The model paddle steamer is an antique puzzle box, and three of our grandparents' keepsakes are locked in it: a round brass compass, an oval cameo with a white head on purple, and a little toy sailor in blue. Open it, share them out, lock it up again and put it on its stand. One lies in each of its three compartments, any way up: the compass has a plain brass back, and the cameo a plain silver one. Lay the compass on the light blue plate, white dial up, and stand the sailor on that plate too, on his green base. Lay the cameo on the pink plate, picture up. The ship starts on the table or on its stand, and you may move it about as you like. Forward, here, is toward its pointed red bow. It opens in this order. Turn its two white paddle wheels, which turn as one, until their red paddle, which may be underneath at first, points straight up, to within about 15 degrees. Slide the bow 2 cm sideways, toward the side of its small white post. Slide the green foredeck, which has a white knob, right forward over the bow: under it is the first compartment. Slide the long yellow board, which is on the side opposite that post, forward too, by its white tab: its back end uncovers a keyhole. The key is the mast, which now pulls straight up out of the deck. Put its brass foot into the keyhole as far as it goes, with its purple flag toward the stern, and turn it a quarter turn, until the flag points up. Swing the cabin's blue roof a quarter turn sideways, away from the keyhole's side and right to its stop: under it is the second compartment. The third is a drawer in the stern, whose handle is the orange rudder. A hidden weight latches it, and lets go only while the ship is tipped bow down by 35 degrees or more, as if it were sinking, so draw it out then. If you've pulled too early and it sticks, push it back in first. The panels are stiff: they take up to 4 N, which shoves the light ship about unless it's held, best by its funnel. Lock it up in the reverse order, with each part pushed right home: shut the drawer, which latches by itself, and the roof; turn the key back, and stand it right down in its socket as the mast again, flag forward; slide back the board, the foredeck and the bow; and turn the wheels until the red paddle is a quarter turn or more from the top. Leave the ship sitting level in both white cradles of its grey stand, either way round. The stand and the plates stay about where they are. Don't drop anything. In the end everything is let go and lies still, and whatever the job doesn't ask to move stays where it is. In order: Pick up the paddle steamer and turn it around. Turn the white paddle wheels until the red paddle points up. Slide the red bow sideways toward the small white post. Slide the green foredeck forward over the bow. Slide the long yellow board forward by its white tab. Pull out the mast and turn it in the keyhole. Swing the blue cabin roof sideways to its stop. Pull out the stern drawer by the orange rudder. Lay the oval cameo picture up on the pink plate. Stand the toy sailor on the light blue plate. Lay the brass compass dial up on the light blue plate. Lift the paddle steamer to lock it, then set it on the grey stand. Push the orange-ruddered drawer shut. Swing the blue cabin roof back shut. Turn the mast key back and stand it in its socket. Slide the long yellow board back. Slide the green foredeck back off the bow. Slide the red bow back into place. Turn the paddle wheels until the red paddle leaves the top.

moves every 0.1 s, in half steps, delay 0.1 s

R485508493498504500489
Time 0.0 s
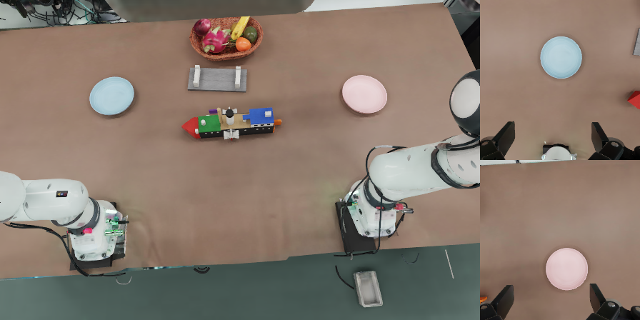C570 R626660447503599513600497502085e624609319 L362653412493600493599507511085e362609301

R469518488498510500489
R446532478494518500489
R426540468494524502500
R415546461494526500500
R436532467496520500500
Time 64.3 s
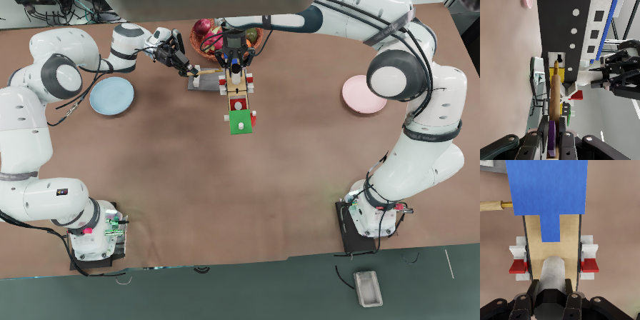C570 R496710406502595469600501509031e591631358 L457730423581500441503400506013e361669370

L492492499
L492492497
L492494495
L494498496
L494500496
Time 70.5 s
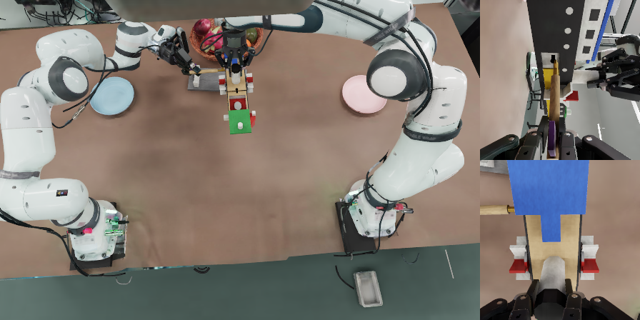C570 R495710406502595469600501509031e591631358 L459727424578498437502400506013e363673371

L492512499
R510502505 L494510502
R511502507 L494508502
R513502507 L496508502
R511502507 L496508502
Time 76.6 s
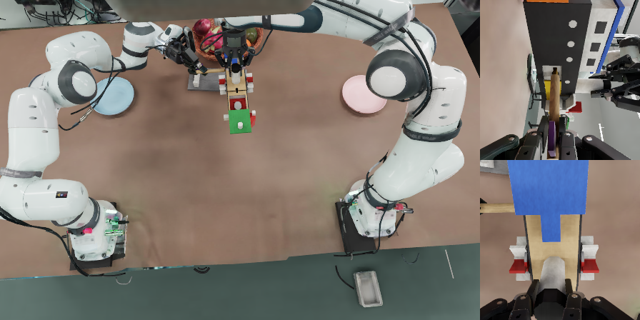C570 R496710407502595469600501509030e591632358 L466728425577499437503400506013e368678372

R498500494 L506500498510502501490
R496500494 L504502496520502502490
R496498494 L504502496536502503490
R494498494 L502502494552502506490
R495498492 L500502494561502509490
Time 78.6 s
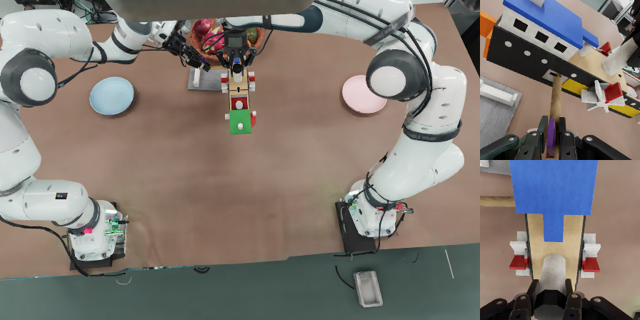C570 R497711407504595469600499509031e591632358 L468728429575563480512458410013e370632347

R488498495 L480508474561502511490
R488498495 L480508476561502513490
R488498495 L480508476561502513490
R488498495 L480508478561504513490
R488496495 L478506478555504512490
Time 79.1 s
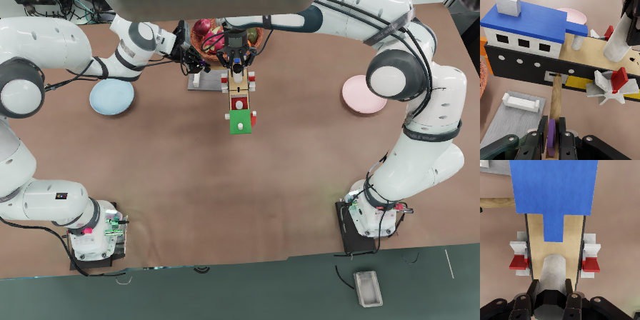C570 R497711407504595469600499509031e591632358 L468728428573569505514492401013e372624338

R488496495 L478506478549504512490
R486496495 L477504480533504511490
R488496495 L479504480519504510490
R488496497 L479504482511506507490
R488496497 L481504484508506507490
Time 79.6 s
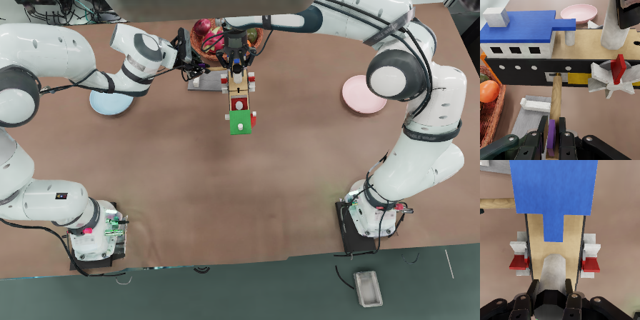C570 R497711406504595469600499510031e591632358 L468729428570569518515511402013e373621334

R490496499 L481504484508506507490
R490496499 L483504485508504505490
R490496497 L483504483508504505490
R490496497 L483504483508504505490
R492496497 L483502483508506507490
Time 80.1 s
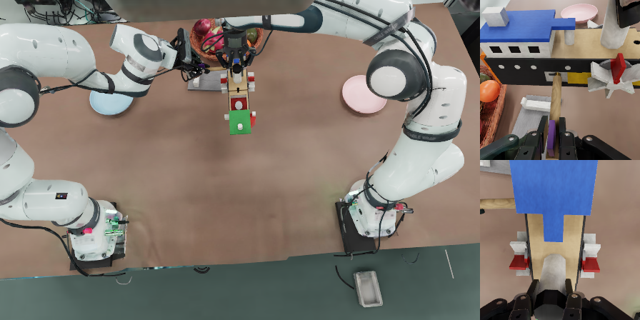C570 R497711406503595469600499510031e591632358 L467729428570568519515511402013e373621333

R492496497 L483502485506506506490
R492496497 L483502485506506506490
R492496497 L490500495500508500524
R492496497 L498500506494512494524
R492496497 L498500506494512494524
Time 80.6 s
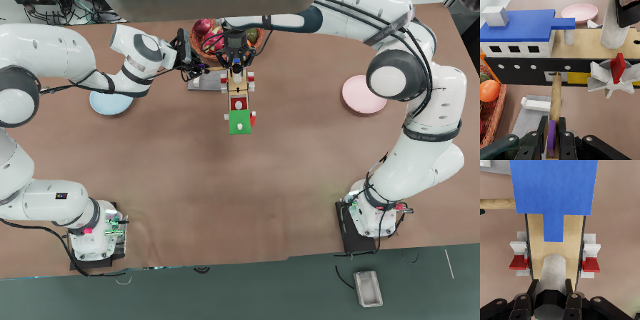C570 R496710406503595469600500510031e591632358 L468729428571568518515510402021e372621334

L496502506496510496515
R512502503 L476498502498508500500
R515502507 L460488493500508502500
R517502507 L437466487500508504526
R516502505 L413446479502508504526
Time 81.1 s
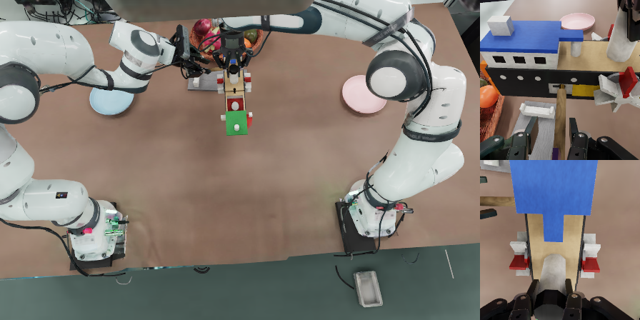C570 R494710406501595470600502510031e591631358 L468727430575565515514507401037e371621334

R512500501 L419432484502508500526
R508498499 L429428484502510498514
R504498496 L458422499503510486500
R502498496 L485416515502512476500
L514424531503512468500
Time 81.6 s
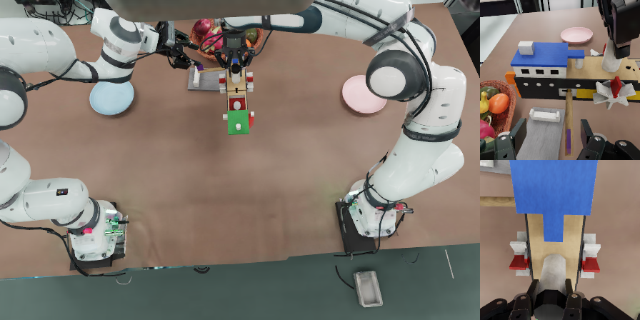C570 R496711406502595469600501509031e591632358 L461712432580558513512505401063e368619330

L533436545507512464500
L539458545509512469500
L549482546508512471500
L553496542508510475500
L553502538508510477500
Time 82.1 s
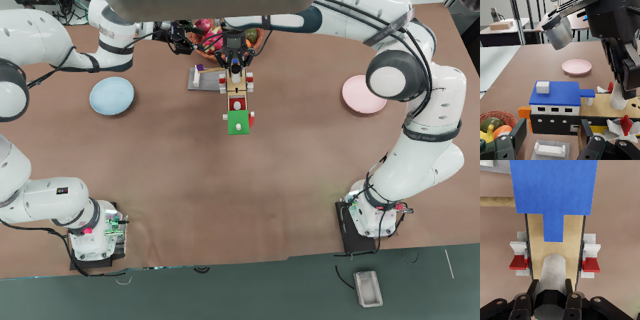C570 R496710406502595469600501509031e591632358 L469702440590542511510503401063e366622336

L550502532508508481500
L542500525507508483500
L527500516509508489500
L519500512509506491500
L515502507509506493500
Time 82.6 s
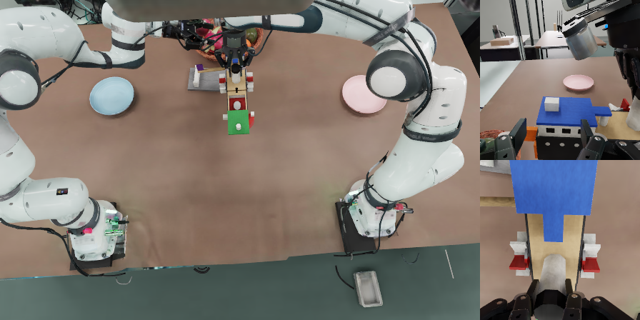C570 R496710406502595469600501509031e591631358 L477702445594533509509502400063e367628344

L516502505509506493500
L516504503510506495500
L516504505510506495500
L516506505510506495500
L512506505508506495500
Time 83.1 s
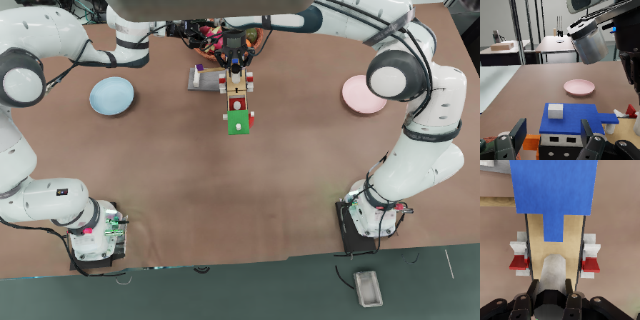C570 R496710406502595469600501509031e591631358 L480702447595530509508502400063e367631347

L508506503508506495500
L502504500508506497500
L500504496510506497500
L498502494510504499500
L496502494510504499500
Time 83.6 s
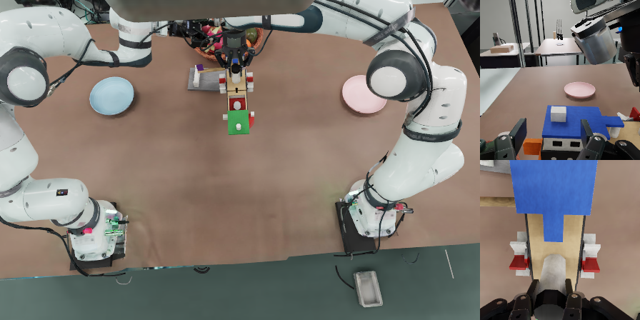C570 R496710406502595469600501509031e591631358 L481702448596528508508502400063e367632349

L496502494508504501500
L496504494
L494504494
L494506496
L494506496
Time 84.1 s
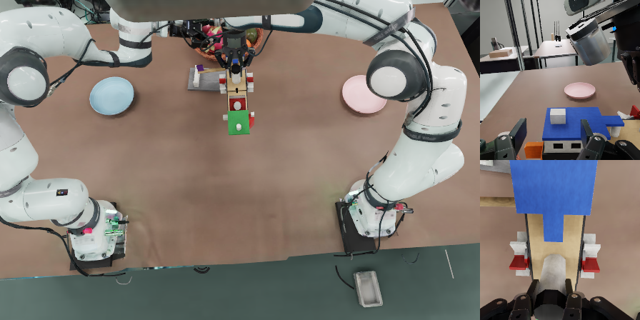C570 R496710406502595469600501509031e591631358 L482702448596527508506506400063e367633349

L494504496
L494504498
L494502498
L496500498
hold
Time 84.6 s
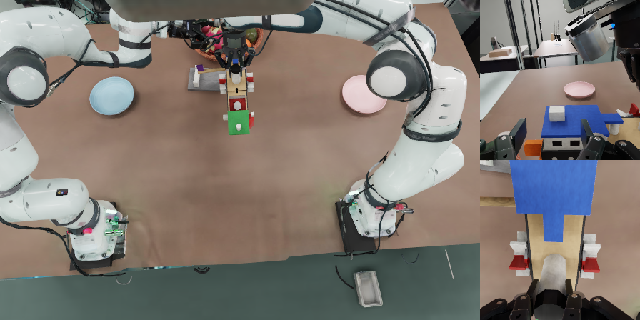C570 R496710406502595469600501509031e591631358 L481703447596528508506506400063e368633349

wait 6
L508500499
L516504499
L536510499
L554516502
L570522508498500502500
L579528516
L570526524
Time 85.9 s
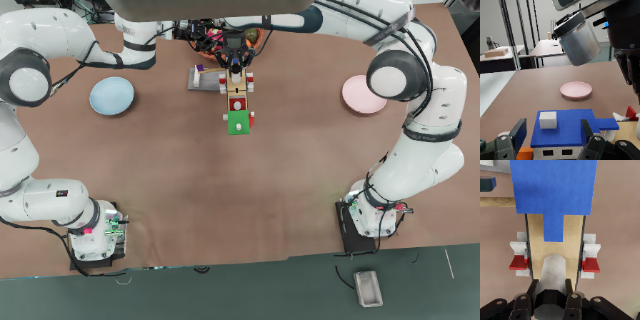C570 R496710406502595469600501509031e591631358 L488703444596529506504506400063e370633349

L558526531
L536520533496496500500
L522514532496496500500
L512512531
L510510527
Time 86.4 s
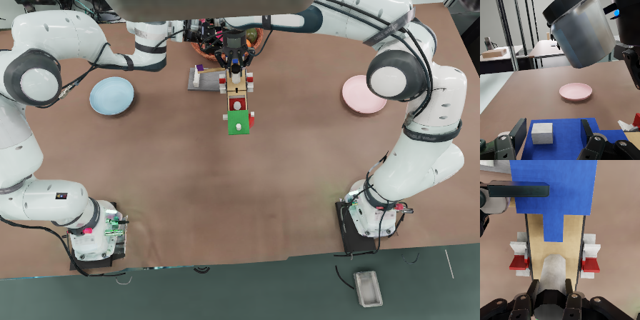C570 R496710406502595469600501509031e591631358 L494705445596528506504506400063e373637352

L512510523
L513512519
L511510515498498502460
L507506509498498500460
L502502504498498500460
